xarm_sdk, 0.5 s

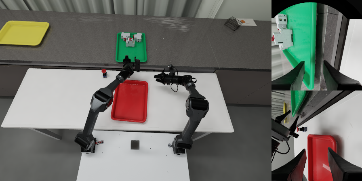R 450 -162 130, 37 81 -45, -2 -48 -88, 39. L 587 61 133, 82 1 -57, -57 -1 -82, 37. Camera -140 9 1001, 48 -1 -87, 1 -100 2
right.set_servo_cartesian([450.1, -161.6, 129.8, -117.4, -9.1, -19.8])
right.set_gripper_position(335)
left.set_servo_cartesian([587.4, 60.6, 132.8, -124.8, -0.2, -88.8])
left.set_gripper_position(315)

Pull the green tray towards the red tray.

right.set_servo_cartesian([447.4, -155.6, 137.8, -116.8, -9.7, -18.7])
right.set_gripper_position(324)
left.set_servo_cartesian([610.3, 63.6, 128.8, -125.2, 0.2, -89.1])
left.set_gripper_position(312)
